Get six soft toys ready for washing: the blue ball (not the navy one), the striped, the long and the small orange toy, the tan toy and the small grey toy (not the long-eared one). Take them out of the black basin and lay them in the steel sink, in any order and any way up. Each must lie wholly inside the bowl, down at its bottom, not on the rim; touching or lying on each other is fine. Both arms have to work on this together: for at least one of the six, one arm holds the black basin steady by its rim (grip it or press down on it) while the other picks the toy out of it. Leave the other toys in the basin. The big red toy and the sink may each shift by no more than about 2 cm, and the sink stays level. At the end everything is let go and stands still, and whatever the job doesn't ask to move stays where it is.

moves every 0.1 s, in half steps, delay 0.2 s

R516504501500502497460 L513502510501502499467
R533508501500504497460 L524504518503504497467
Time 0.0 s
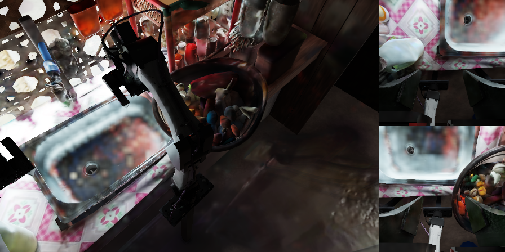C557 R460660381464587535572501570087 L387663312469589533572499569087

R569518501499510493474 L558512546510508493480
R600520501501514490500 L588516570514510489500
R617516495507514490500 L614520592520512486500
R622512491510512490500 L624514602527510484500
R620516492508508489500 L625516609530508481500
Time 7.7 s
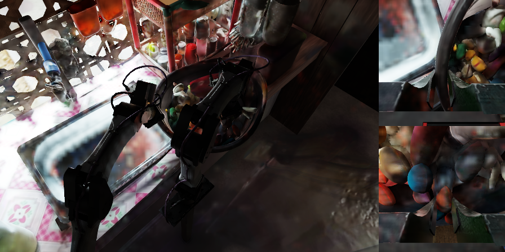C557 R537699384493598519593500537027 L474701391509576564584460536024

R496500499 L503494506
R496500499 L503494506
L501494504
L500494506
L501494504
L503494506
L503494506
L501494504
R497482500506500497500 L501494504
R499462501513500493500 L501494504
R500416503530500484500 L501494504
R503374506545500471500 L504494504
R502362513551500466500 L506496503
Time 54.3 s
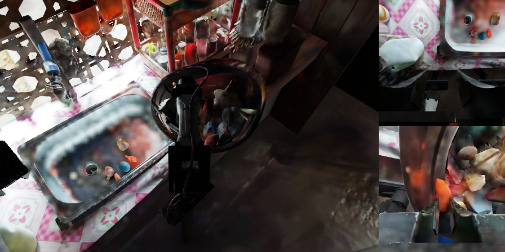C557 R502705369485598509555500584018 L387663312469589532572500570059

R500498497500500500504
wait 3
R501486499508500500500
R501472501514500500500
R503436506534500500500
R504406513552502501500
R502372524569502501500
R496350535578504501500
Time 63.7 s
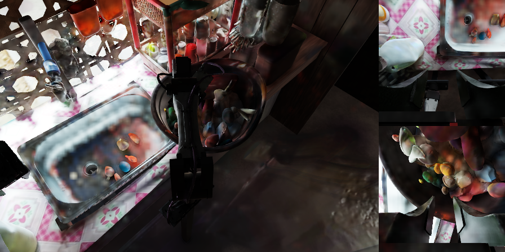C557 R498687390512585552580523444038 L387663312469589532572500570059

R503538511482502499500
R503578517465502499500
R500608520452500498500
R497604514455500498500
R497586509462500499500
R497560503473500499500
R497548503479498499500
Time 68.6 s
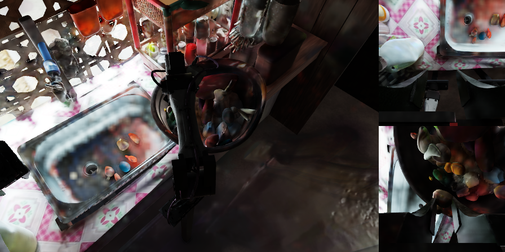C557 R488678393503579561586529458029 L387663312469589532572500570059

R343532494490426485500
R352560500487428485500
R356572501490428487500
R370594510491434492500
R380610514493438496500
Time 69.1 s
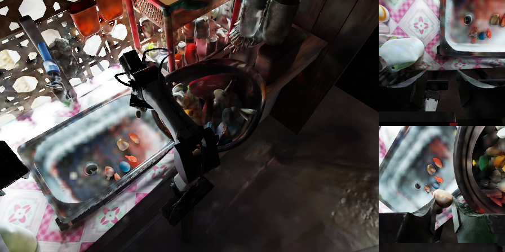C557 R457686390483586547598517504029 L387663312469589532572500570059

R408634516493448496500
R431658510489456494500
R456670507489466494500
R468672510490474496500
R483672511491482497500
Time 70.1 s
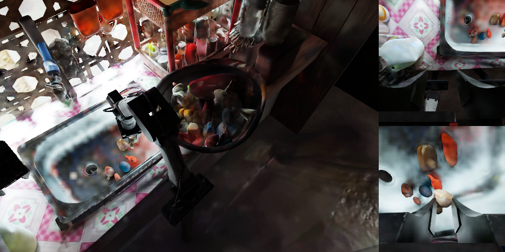C557 R442749391486597518592506538029 L387663312469589532572500570059

R490566513493498499500
R485542519497500503500
R490532510496500501500
R499532501
R504524496494500500521
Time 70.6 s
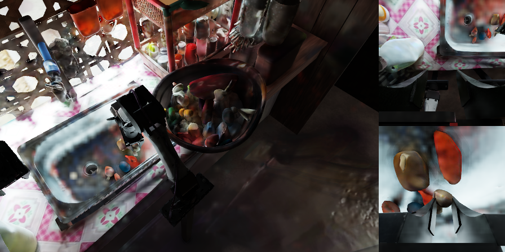C557 R441765392491599512592504538029 L387663312469589532572500570059

R506516494494500500521
R504510496497500500515
R504508496
R506510494
R507510493
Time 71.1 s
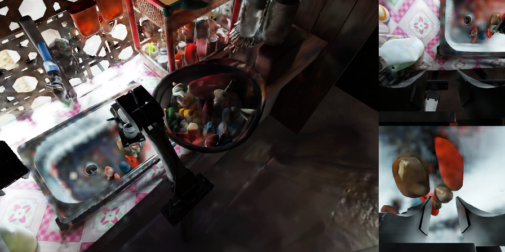C557 R441766392492599511592504538049 L387663312469589532572500570059

R507510493
R506508494
R504504496
R503504494
R503502494
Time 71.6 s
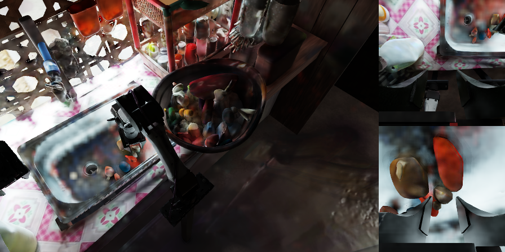C557 R441767392492599510592504538049 L387663312469589532572500570059

R503502494
R503502494
R504502496
R504502496
R504502496
R503502497
hold
R503484497
R503468497
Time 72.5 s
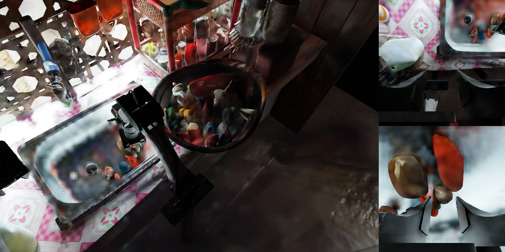C557 R442768391492599510592504538049 L387663312469589532572500570059

R497422497504500504500
R493374499507500507500
R484326502513500513500
R472298506519500518500
R475298497520500520500
R477306489517500517500
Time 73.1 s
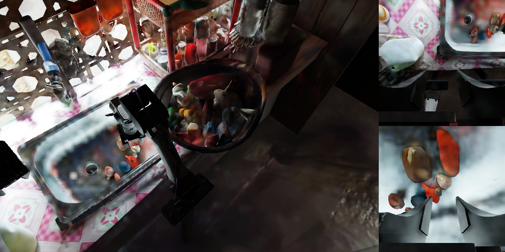C557 R441750392487598515592506539049 L387663312469589532572500570059

R476306485517500517500
R472302486520500520500
R477298480524500521500
R481296473526500522500
R490298462530498524500
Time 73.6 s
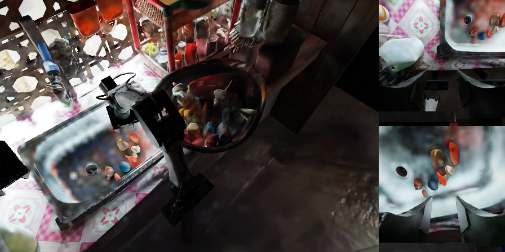C557 R437718392476594526590511542049 L387663312469589532572500570059

R498300453533498524500
R516322435541492527538
R533342421548488528538
R540394428545490522524
R541440445538492515500
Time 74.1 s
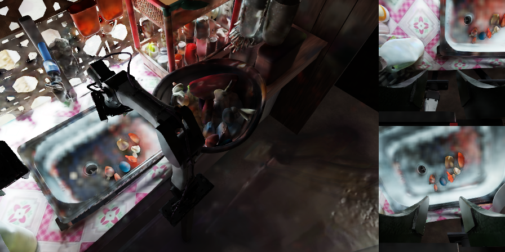C557 R435686382460582540584516552086 L387663312469589532572500570059

R521470481527498510500
R506476503520502508500
R494466514518502510500
R492460514518502513500
R493462513517502511500
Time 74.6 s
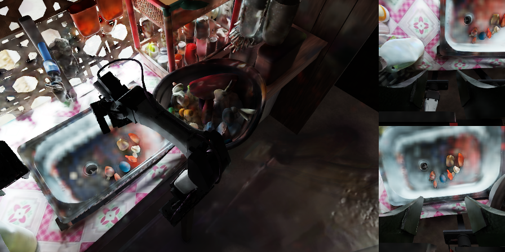C557 R441684373456578545581513557087 L387663312469589532572500570059

R494462511517502511500
R496466507516502510500
R497472506510502507500
R499484504504502504500
R499496504
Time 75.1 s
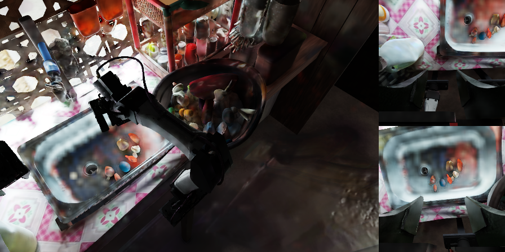C557 R441679374453572551581513557087 L387663312469589532572500570059

hold
hold
hold
hold
hold
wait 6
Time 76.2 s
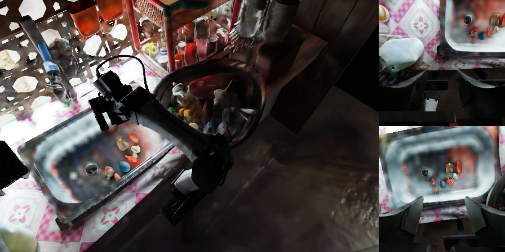C557 R440679375453572551581513557087 L387663312469589532572500570059

hold
hold
hold
hold
hold
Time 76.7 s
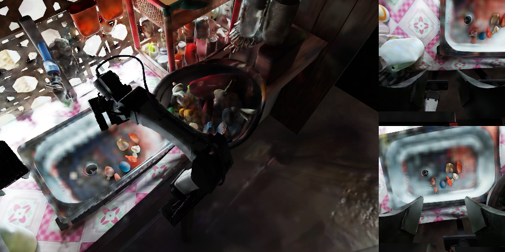C557 R440679375453572551581513557087 L387663312469589532572500570059

done
